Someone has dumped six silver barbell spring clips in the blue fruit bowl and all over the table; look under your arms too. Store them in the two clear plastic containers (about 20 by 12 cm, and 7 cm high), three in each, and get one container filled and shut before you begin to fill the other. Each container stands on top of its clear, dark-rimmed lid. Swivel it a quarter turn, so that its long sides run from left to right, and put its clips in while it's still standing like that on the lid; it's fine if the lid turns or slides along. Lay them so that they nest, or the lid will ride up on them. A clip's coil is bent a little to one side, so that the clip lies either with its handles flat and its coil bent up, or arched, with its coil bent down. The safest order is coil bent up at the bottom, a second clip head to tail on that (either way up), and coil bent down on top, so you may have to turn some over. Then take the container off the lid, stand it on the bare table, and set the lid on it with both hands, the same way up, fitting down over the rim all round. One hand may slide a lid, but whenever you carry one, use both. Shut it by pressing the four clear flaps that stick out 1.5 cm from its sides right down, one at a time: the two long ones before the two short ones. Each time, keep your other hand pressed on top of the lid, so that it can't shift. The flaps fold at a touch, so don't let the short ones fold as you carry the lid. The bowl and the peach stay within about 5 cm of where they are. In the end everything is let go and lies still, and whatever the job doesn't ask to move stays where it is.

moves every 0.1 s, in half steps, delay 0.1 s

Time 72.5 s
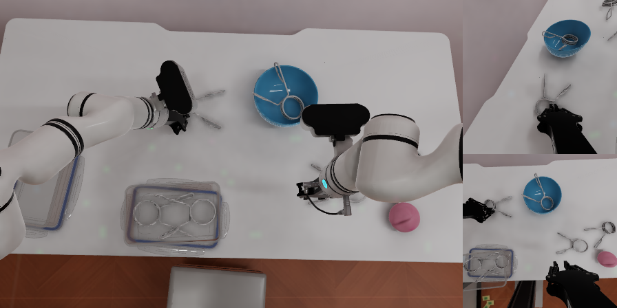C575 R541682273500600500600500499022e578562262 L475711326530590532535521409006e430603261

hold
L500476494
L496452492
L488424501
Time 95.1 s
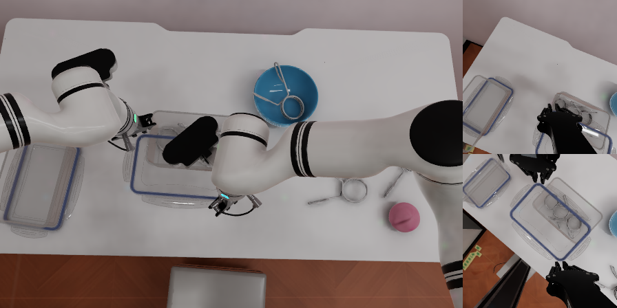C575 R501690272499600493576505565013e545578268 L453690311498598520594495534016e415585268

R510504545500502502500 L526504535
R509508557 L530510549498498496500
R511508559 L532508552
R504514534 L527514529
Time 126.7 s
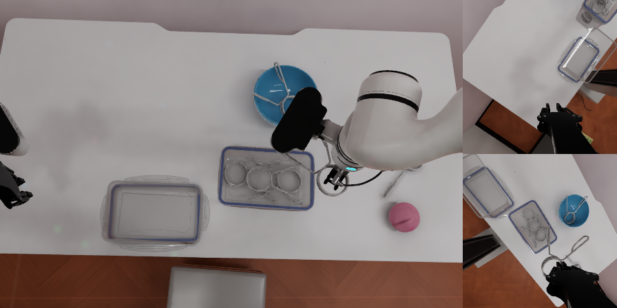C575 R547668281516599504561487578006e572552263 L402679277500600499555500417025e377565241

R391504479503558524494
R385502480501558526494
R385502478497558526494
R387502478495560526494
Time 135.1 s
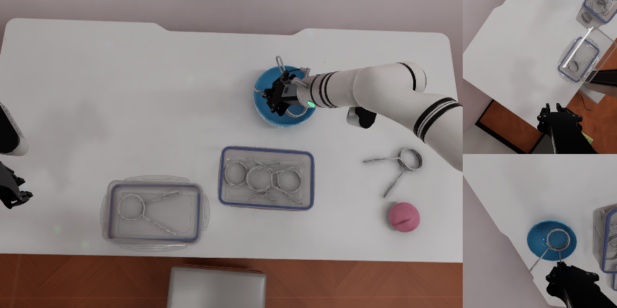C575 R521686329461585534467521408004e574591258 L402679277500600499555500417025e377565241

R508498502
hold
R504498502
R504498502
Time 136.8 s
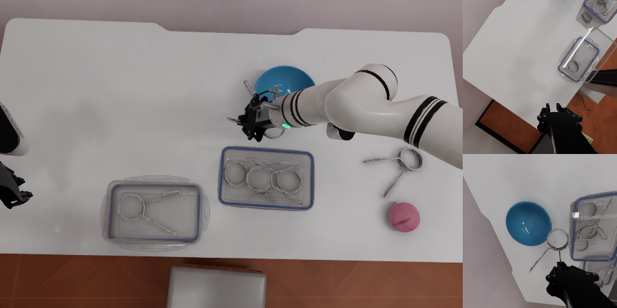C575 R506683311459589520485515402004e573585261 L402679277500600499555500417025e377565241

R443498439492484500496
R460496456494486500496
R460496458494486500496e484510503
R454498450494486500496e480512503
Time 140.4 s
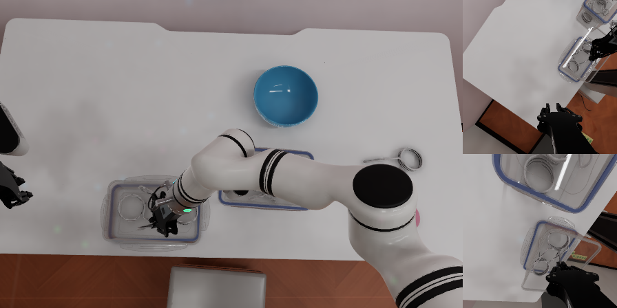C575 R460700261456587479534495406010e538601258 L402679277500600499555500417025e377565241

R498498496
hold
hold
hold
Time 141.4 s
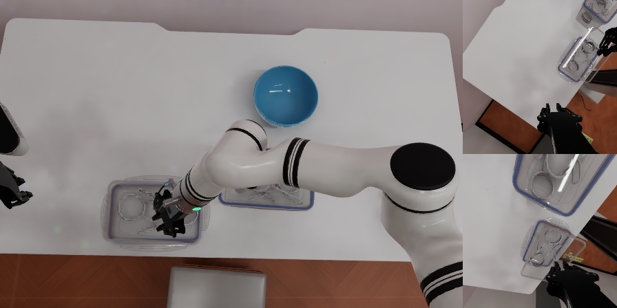C575 R468690261457588479545501411016e548594262 L402679277500600499555500417025e377565241

R640494537538444500500
R644500535536444500500e609480481
R645500533534444500500e608484469
R647502529534444496500
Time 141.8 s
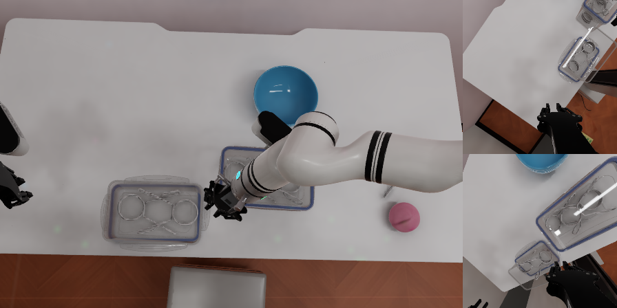C575 R495689268463592487578523442016e570588261 L402679277500600499555500417025e377565241

R647500527532444496500
R645500527532442496505
R645500529530444493505
R645500527528442491500
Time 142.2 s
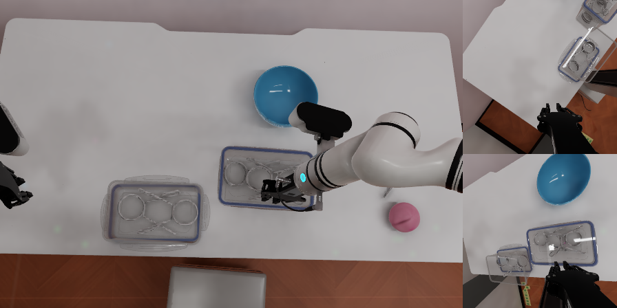C575 R524689273470595494595530489019e587582254 L402679277500600499555500417025e377565241

R643498525529442489500
R643500525527442489500
R643500525525440489500e549490440
R645500525523444487500e543496442
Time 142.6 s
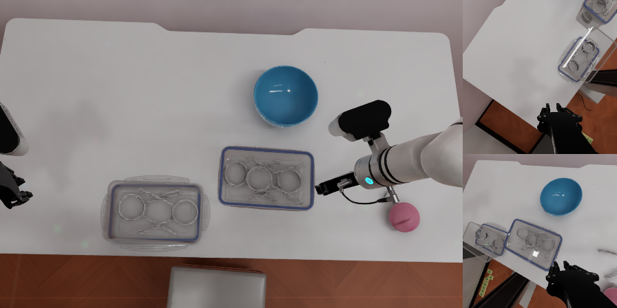C575 R552689279477597502589520541020e599577244 L402679277500600499555500417025e377565241

R645502517521444485500
R643500517519442485500
R641500521519442485500
R635506519517442483505
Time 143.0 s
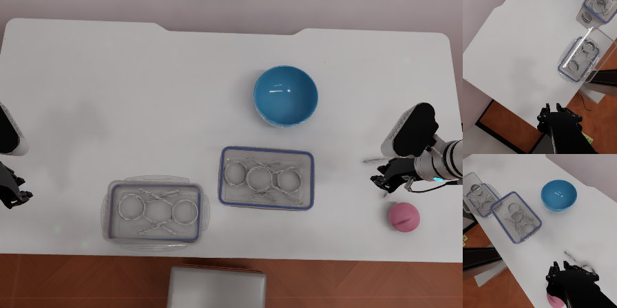C575 R581689284485598510560501580020e605577234 L402679277500600499555500417025e377565241

R627514516517442483505
R596542511515440483500
R570568505513440481500
R526550501506466490500
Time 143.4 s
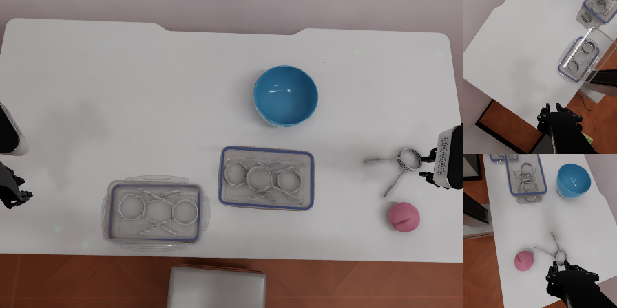C575 R606693288493598517515484598025e606581230 L402679277500600499555500417025e377565241

R502520498
R494502502
hold
hold
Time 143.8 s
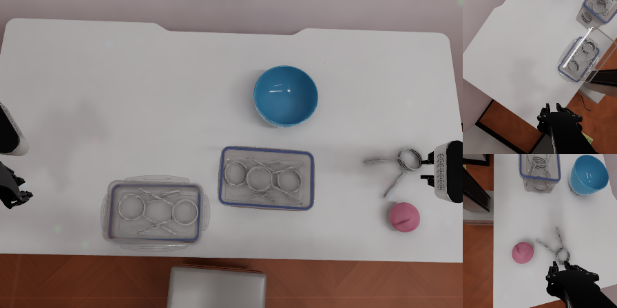C575 R608698288494598518507482598025e604587231 L402679277500600499555500417025e377565241

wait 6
R496522508
R493544514500498500500
R487554515
R485554515
R487542511
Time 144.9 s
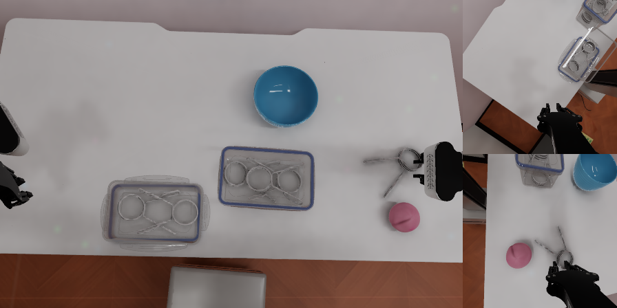C575 R607706291494598518506482598025e600593234 L402679277500600499555500417025e377565241

R486530507
R492518506500498500486
R496510502500498500486
R498504502500500500480
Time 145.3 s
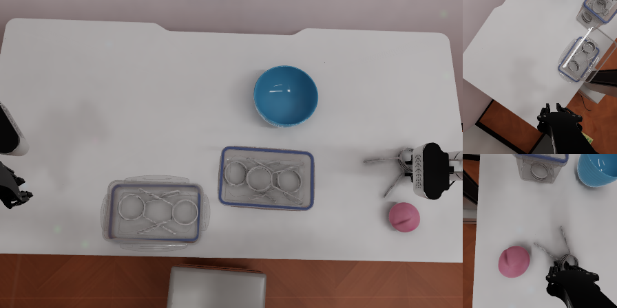C575 R606711292494598518505482598016e594598237 L402679277500600499555500417025e377565241

R500500502500500500487
R500500502500500500493
R500500500500500500493
R500500500500500500493
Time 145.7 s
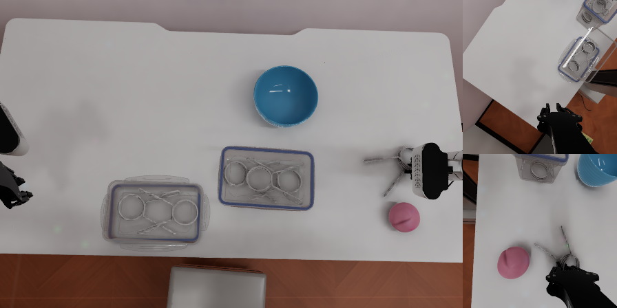C575 R606712292494598518506482598007e594598238 L402679277500600499555500417025e377565241

hold
hold
R502474498
R502450496
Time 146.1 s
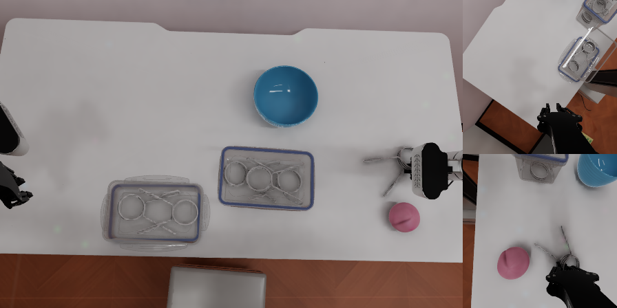C575 R605711292493598518506482598007e595597237 L402679277500600499555500417025e377565241

R514422497
R518408495
R516440499
R514480499
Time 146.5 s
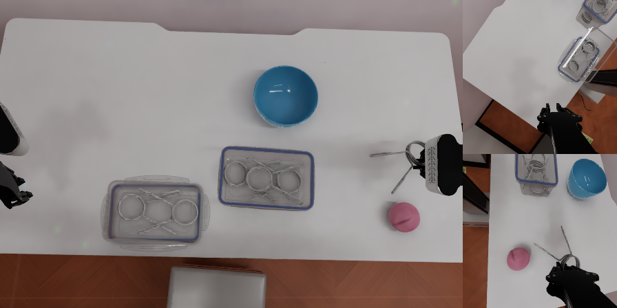C575 R605697292493598519506482598007e603587233 L402679277500600499555500417025e377565241

R504500496
hold
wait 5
R462470492496508504493
R425440482492516508493
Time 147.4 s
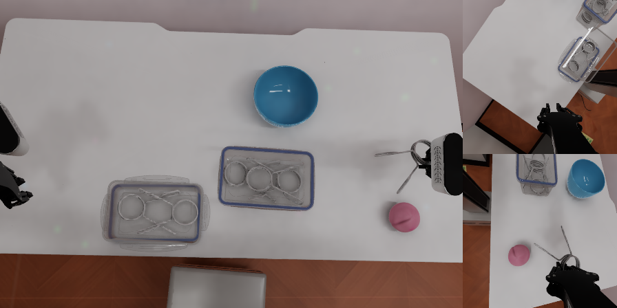C575 R604695291493598518508483598007e604584232 L402679277500600499555500417025e377565241

R397450483492510506493
R391478481494508502493
R377494480494506504493
R377494484496506504493
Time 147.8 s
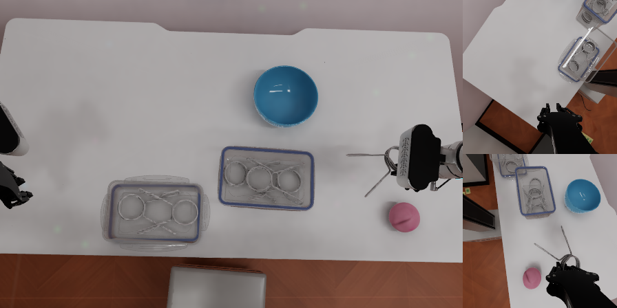C575 R584689286491599512520490597007e605576234 L402679277500600499555500417025e377565241

R373496482496506504493e478516531
R367496480496504506493e472526535
R369498476494506506493
R369498476494506506493
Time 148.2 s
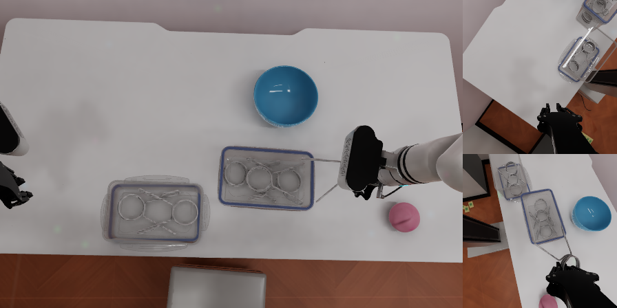C575 R559688281489599509529495596007e600579241 L402679277500600499555500417025e377565241

R367498476494506506493
R367498476494506504493
R365498473494504504493
R363498471492504506493
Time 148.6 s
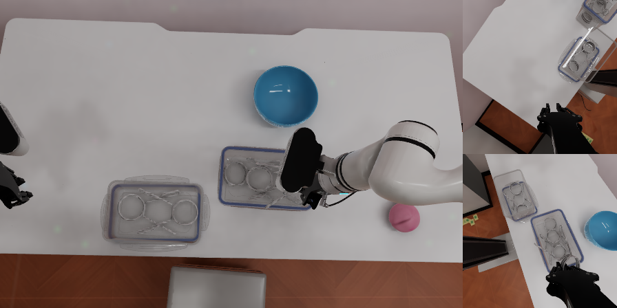C575 R534687277487599505537500593007e589584251 L402679277500600499555500417025e377565241

R365498469492506506493
R367496474494508504493
R365496471494508504493
R363498469492506506493
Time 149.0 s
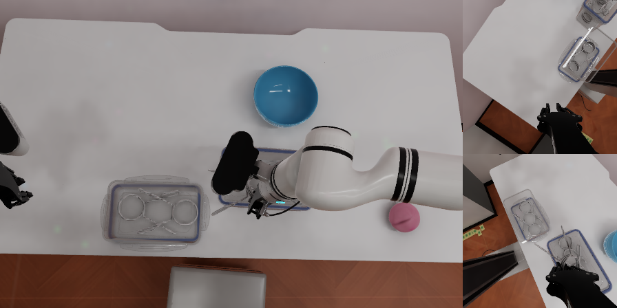C575 R509687272485599501544506589007e572591259 L402679277500600499555500417025e377565241

R365498467492506506493
R368496466492508504493
R366496465492508504493
R366498463490508504493
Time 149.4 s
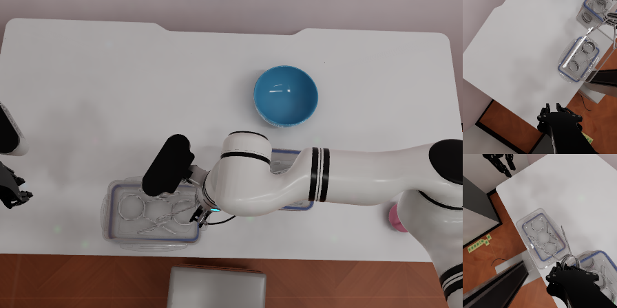C575 R483687267482598497551512585007e550594262 L402679277500600499555500417025e377565241

R397520467492506502493
R427540472494504502493
R465556484
R483560489e471512483
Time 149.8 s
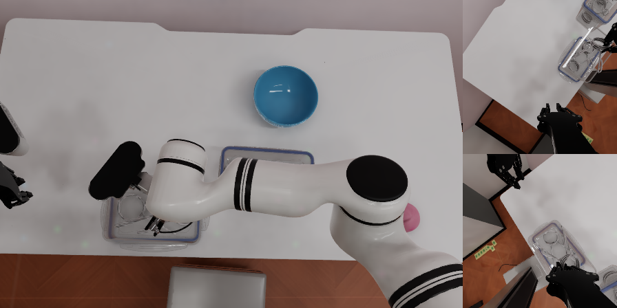C575 R466692263481598493555516582007e533597259 L402679277500600499555500417025e377565241

R496548492e482504491
R492528496
R494512496500498502514
R496504494500498500510
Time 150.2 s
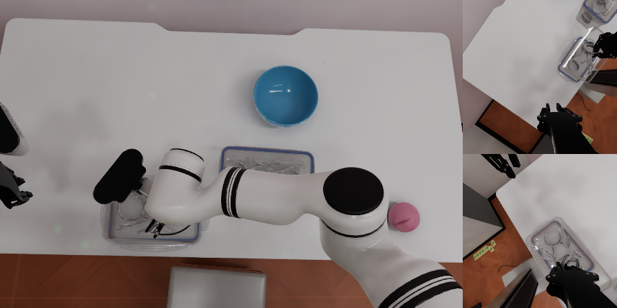C575 R465700263481598493555517582008e529598256 L402679277500600499555500417025e377565241

R496500496500500500508
R498500496e496492504
Re498492504
R496498500
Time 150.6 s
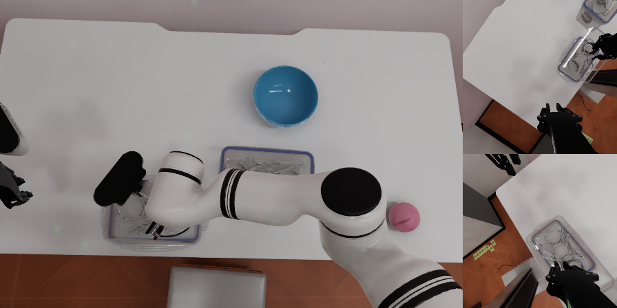C575 R465701262481598493555517582017e529598256 L402679277500600499555500417025e377565241

hold
hold
hold
hold
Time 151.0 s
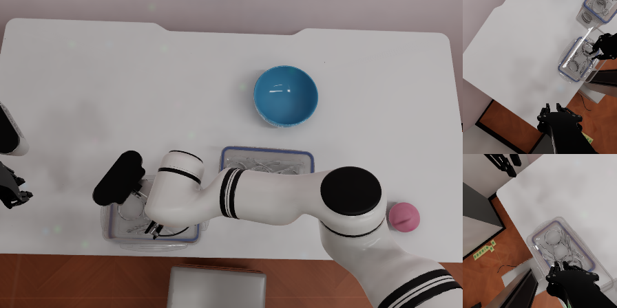C575 R465700262481598493554517582017e529598257 L402679277500600499555500417025e377565241

hold
hold
R504470500
R508440502
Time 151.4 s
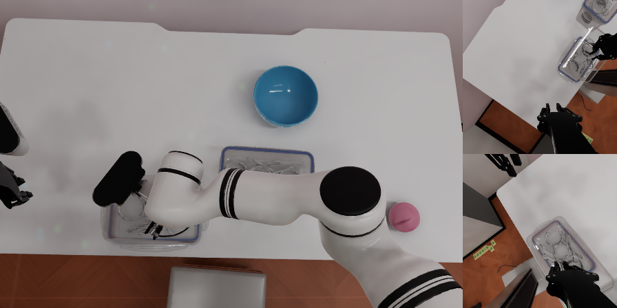C575 R465699262481598493554517582017e530597257 L402679277500600499555500417025e377565241

R551434515500518496500
R593444519498536490500
R631464526497546484500 L547508480500514500500
R639476527497552484500 L596514461500530500500
